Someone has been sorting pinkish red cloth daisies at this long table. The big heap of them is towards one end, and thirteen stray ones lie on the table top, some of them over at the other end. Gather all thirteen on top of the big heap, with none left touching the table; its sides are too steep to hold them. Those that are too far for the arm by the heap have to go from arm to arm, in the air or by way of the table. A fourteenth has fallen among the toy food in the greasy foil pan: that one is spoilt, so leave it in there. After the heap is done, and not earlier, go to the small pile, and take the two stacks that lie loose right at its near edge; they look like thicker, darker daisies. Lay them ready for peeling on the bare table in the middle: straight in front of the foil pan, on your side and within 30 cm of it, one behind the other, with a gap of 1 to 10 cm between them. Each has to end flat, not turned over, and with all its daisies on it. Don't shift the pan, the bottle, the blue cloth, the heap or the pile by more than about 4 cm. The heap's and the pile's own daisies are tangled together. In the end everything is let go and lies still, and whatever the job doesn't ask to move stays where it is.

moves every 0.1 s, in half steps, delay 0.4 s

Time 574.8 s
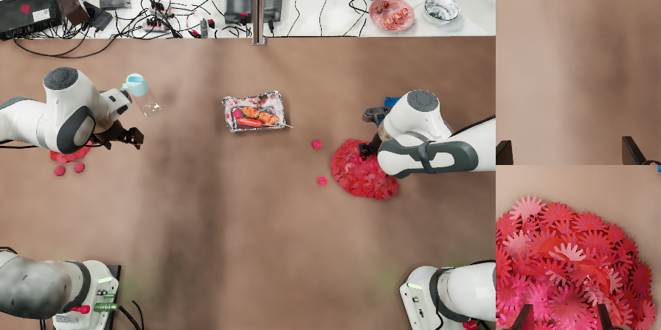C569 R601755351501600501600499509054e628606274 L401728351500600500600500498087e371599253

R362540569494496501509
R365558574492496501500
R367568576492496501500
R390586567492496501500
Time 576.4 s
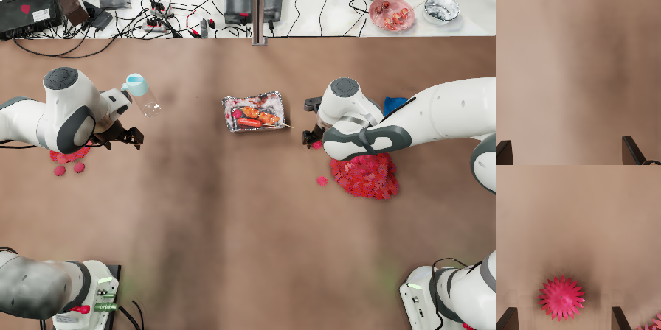C569 R560768368500600499599500513076e615624300 L401728351500600500600500498087e371599253

R493524511
R495518509
R497510506
hold
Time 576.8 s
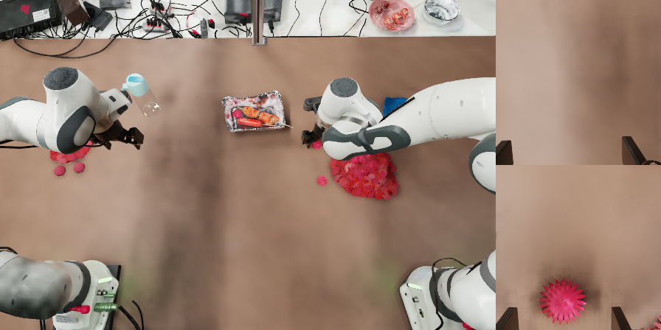C569 R560768369500600500599500513076e615625300 L401728351500600500600500498087e371599253

R500496500
R502494498
R501494496
R501494496
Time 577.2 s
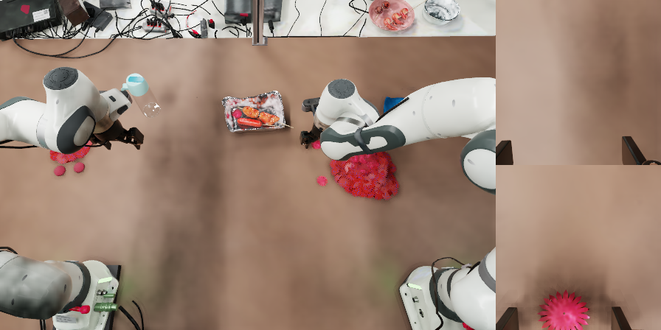C569 R559772370500600500599500513076e614627302 L401728351500600500600500498087e371599253

R503494496
R503494496
R503494496
R503494496
R503494496
R503496496
R503498496
R503498494498500498460
R503498494498500498460
